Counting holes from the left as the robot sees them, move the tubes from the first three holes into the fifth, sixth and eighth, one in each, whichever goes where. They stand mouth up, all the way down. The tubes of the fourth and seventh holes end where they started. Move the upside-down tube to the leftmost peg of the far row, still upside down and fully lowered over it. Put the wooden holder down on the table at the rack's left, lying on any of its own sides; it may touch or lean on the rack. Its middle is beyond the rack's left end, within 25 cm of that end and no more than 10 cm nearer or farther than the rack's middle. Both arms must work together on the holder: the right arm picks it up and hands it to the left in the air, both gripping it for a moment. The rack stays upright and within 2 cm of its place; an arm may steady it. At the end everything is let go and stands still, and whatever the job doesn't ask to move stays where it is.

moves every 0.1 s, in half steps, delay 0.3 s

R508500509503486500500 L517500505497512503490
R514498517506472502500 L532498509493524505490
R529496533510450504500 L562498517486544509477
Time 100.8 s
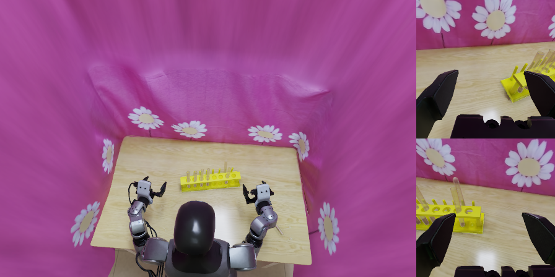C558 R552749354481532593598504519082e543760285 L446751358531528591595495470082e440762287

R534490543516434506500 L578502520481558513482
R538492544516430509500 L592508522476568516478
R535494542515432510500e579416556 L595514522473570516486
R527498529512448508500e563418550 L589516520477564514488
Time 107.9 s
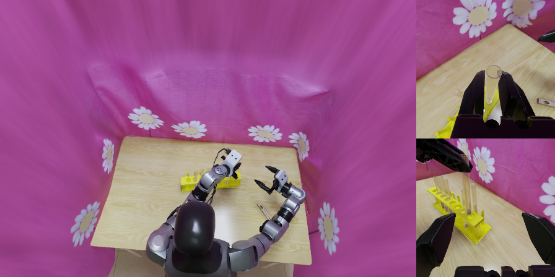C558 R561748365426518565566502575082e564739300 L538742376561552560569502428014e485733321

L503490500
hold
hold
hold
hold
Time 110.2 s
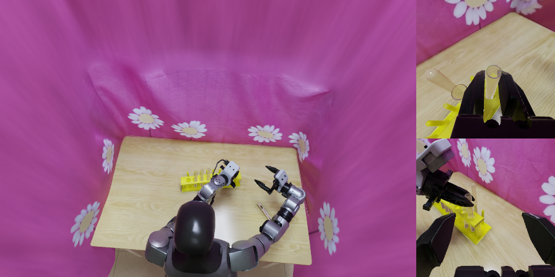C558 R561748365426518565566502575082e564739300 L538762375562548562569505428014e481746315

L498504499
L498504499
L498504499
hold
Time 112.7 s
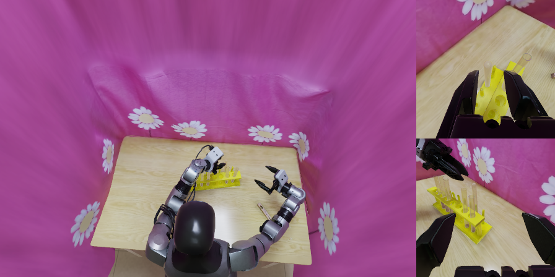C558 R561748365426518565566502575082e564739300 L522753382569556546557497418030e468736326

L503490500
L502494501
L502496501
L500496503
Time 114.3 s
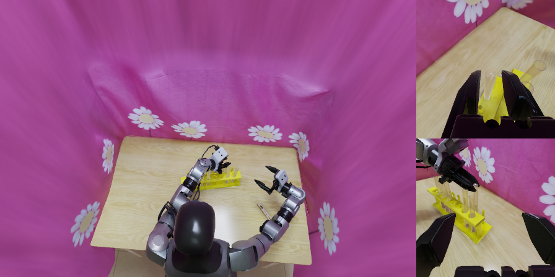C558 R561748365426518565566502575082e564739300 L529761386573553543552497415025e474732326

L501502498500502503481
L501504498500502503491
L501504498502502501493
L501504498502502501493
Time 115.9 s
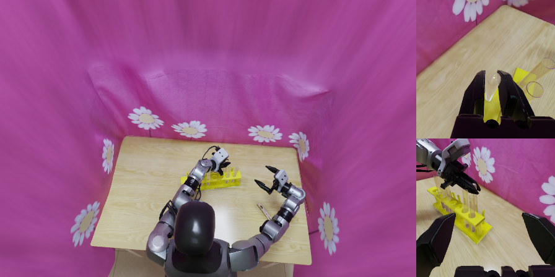C558 R561748365426518565566502575082e564739300 L530763387573553543552499414014e477729326

L504472501
L504460501
L503450500
L502442501
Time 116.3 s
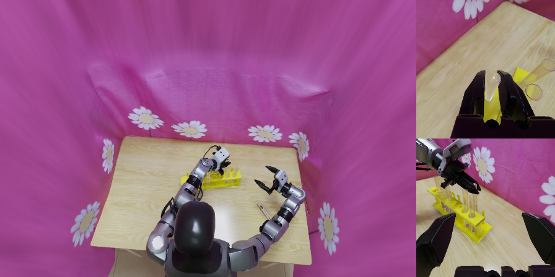C558 R561748365426518565566502575082e564739300 L530762387571555543552499415014e479725326

L504432501e493484505
L505430497e500470503
L504428498
L504424498
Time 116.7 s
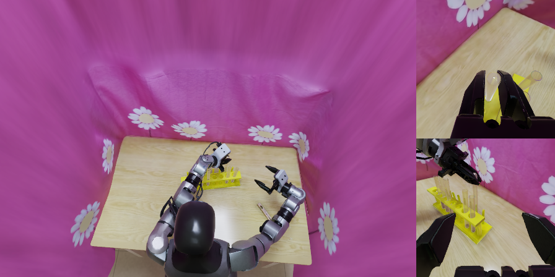C558 R561748365426518565566502575082e564739300 L530756387571556543552500415014e478724327

L498422499
L493418499
L443442492
L397472487494500498490
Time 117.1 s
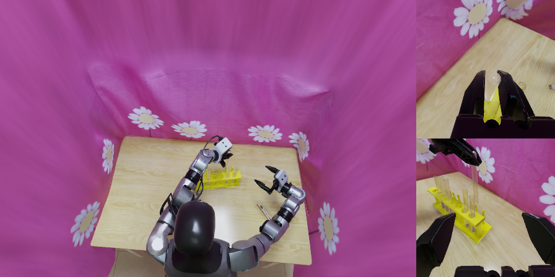C558 R561748365426518565566502575082e564739300 L531741387571555543551501414014e477717327

L372486473
L382482458504510495490
L376492463504508495490e396552489
L376494466504508493490e401538477
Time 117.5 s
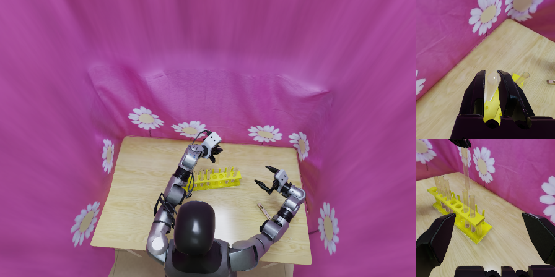C558 R561748365426518565566502575082e564739300 L516735388570556544555498416014e467719330

L386498475505506494490
L395504483505504494490
L448516486505506494490
L481524494505504494490
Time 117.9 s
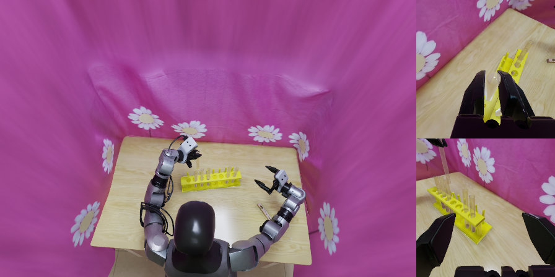C558 R561748365426518565566502575082e564739300 L491737383571556543553497415014e449728328

L501510498505504494490
L502496504505502494490
L500488506504500495490
L499490504
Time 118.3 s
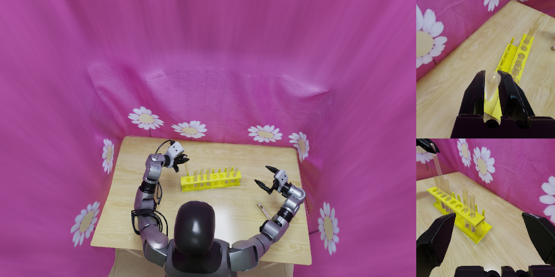C558 R561748365426518565566502575082e564739300 L481742381572555542552497414014e440733324

L497490503
L499490502
L499490502
L499494502
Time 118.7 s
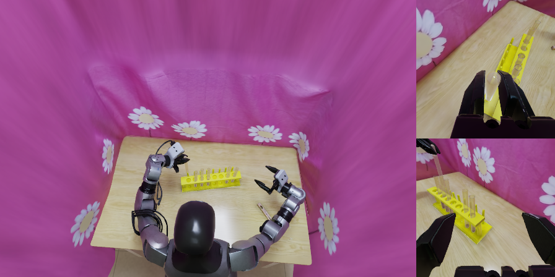C558 R561748365426518565566502575082e564739300 L481743381573555542551498414014e440733323

hold
hold
hold
L497504500
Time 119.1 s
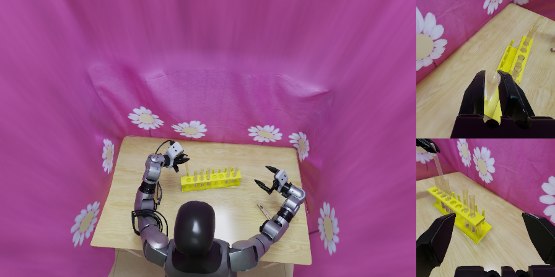C558 R561748365426518565566502575082e564739300 L481742381573553542551498414014e440734323

L496512499503500500490
L496522499
L498528499
L500532500
L503540500
L503554500
L500564500
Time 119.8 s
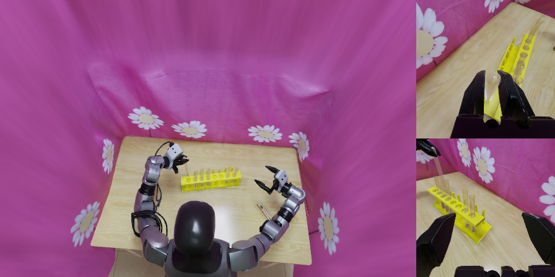C558 R561748365426518565566502575082e564739300 L480745381573553543552498414014e439736322

L500566500
L499562502
L499546502
L499534502
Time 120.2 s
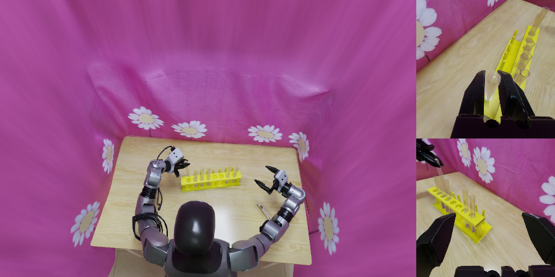C558 R561748365426518565566502575082e564739300 L481753380574552542551497414014e439741320

L500520500
L498514499
L500510497
L500510497
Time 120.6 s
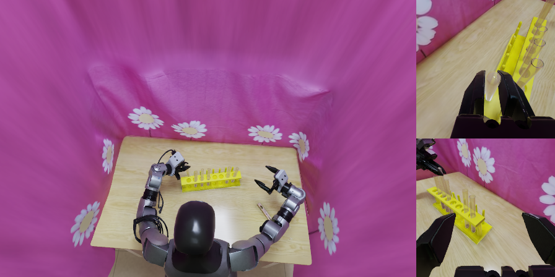C558 R561748365426518565566502575082e564739300 L481761381574551543551498414014e440744317

L500510497
L500510497
L500506497
hold
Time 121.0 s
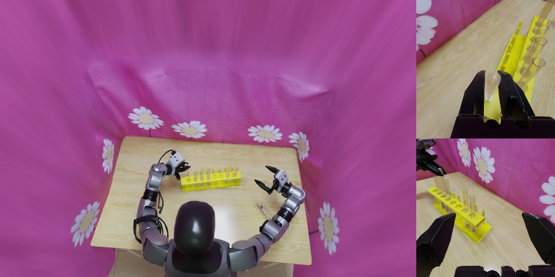C558 R561748365426518565566502575082e564739300 L481762381574551543551498414014e440745317

hold
hold
hold
L500500500500500500514
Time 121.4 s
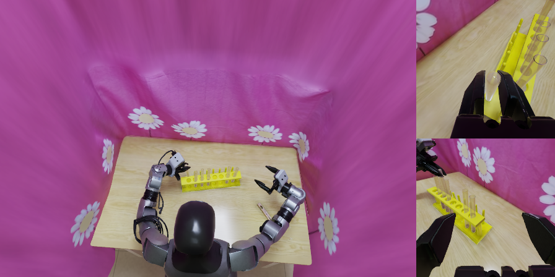C558 R561748365426518565566502575082e564739300 L481763381574552543551498414014e440745317

L500500500500500500513
L500500500500500500509
L500498500
L497476500
L494456498
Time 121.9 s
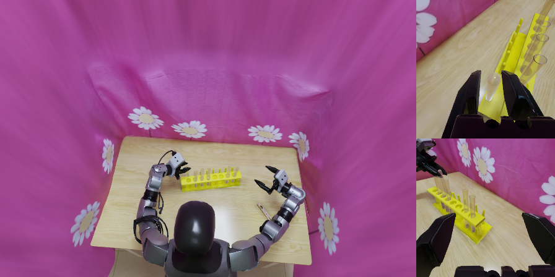C558 R561748365426518565566502575082e564739300 L481763380574552543551499414025e440745317

L484430488502502494500
L476414479502502489500
L504440453506502481507
L538472429508504475507
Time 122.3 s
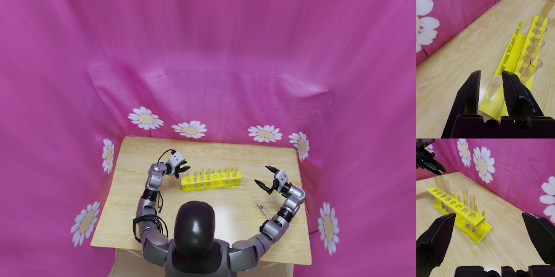C558 R561748365426518565566502575082e564739300 L480759380573553544551500414025e439744317

L547496435510504477507
L538492454510502482500
L518492479506500490500
L508494491
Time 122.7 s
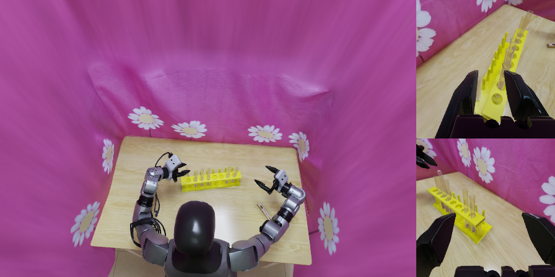C558 R561748365426518565566502575082e563739300 L482752371578545543550496413032e436746313

L500496500
hold
hold
L513520506
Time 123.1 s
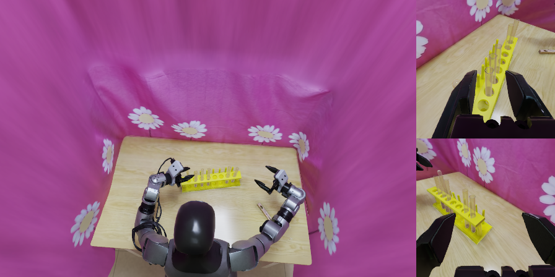C558 R561748365426518565566502575082e563739300 L485751367581538545549497413035e438751310

L526542512
L534560519499500502493
L534566522499500504493
L527554518
L519540514
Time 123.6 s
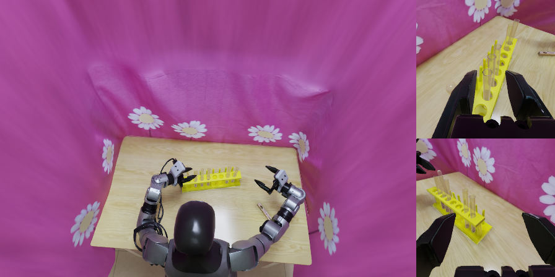C558 R561748365426518565566502575082e563739300 L488755368582537544549495413033e440753309

L509520508
L505508504
L502500501502500501478
L502500501502500501478
